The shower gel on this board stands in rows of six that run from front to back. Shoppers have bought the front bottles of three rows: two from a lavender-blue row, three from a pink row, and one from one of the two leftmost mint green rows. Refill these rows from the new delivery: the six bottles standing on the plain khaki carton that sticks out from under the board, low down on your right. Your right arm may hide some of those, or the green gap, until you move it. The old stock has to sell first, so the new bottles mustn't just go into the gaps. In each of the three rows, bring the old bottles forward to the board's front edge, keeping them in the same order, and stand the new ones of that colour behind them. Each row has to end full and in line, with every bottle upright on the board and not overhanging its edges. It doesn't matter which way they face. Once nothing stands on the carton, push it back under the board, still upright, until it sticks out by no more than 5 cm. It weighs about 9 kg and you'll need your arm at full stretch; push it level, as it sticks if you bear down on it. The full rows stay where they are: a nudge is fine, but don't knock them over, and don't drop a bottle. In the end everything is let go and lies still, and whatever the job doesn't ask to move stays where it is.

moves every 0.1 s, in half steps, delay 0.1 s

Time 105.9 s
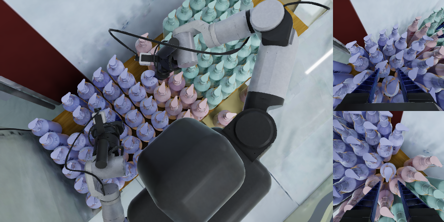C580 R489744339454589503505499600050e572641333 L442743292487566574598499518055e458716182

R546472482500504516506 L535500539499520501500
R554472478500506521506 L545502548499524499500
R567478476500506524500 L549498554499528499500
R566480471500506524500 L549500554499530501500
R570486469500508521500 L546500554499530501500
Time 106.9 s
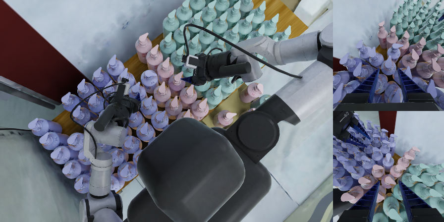C580 R519732333429569513514496599056e608630310 L466742318523568570595500469055e445709207

R564502437496506520500e570532394 L536532550499522499500
R560504454498504509500 L528540549500518500500e493472553
R557506460 L518536534499510501500e490474539
R561512461 L508526521497508503500
R560516460497498497500 L502514510
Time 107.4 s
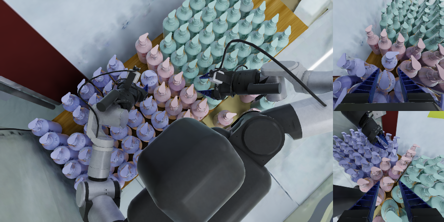C580 R535733319421559514517499599056e622634286 L474749329533568565589500454055e444703219

R560520460497498495500 L500504503
R560522460498496493500
R558524458500496492500 Le483488501
R559528461498494490500 Le479486500
R556530461497494489500
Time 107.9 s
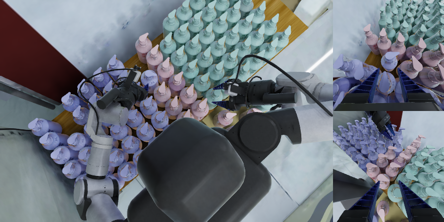C580 R549738309423564510512499599056e624631278 L474751330534569564588500453055e443702221

R559532464498492487500
R557532463498490490500
R558536468500490492500
R556538473500490492500 Le483486501
R555540474498490493500e502514513 Le482486502
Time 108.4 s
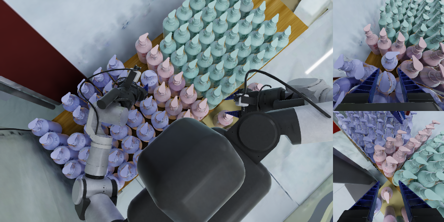C580 R564746300429570503503499600056e624631277 L474751330534569564588500453055e442701221

R554540476500488494500e502520515
R554542476500486494500
R554544476498484496500
R551546479500484497500
R551548479501484499500
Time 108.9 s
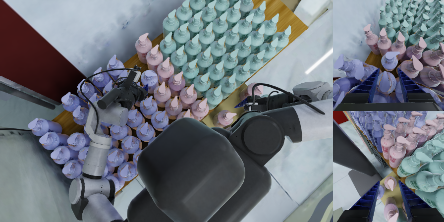C580 R578757293432574494491500600056e625638279 L474751330534569564588500453055e440699222

R548548476500484500500 Le487488502
R547550477500484500500 Le487488502
R547550477500482500500
R544548478499484501500
R526530489500490500500
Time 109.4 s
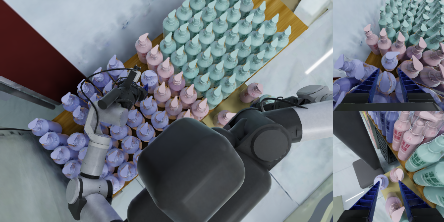C580 R590770286434573483475500597056e626651279 L474750330534569564588500453055e438698222

R521524489500492500500
R520526486500490503500
R523528486499490501500
R518522492500492500500
R508512497
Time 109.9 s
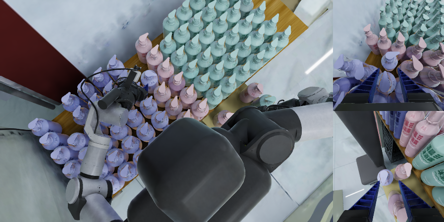C580 R596777283435573477466500594056e625660278 L474751330534569564588500453055e438698222

R505508494499498501500 Le490490502
R507510493500496503500 Le489490501
R508512494
R507510495500496500500
R507508495
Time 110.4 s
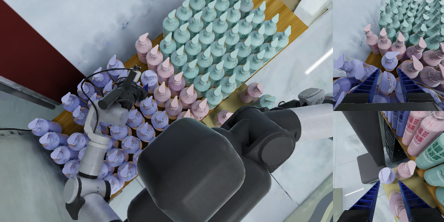C580 R598779281436572475463500593056e624664278 L474750330534569564588500453055e437697222

R505508497499496501500
R508508494
R504506498
hold
hold
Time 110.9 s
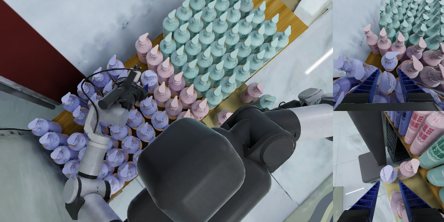C580 R600781280436572473461500592056e624667278 L474751330534569564588500453055e437697223

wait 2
R487514494 L511512512
R475530486 L521526524
R466538484 L525536533
R465534488 L517538532
R473524492 L511528523
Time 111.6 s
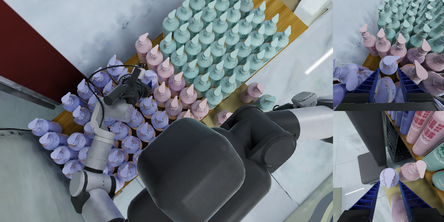C580 R595787278436572473461500592056e623671277 L478755335534568565588500453055e442697227

R480520493 L508524518
R484518494 L508522518e510488522
R487514497 L508520515e505484521
R491512498 L502516513
R493510496 L505512510
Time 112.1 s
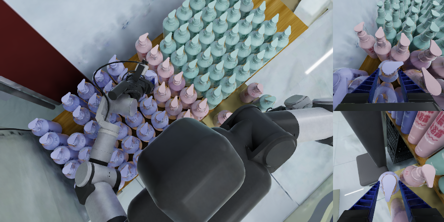C580 R590792276436572473461500592056e621675276 L481761340534568564588500453055e446695233

R496506499 L503510505
R499504499501500499460 L501506501500500500460
R499502501501500499460 L500502500500500500460
R499498499500500500460 L500500500500500500460
R500498500500500500466 L500502500500500500467
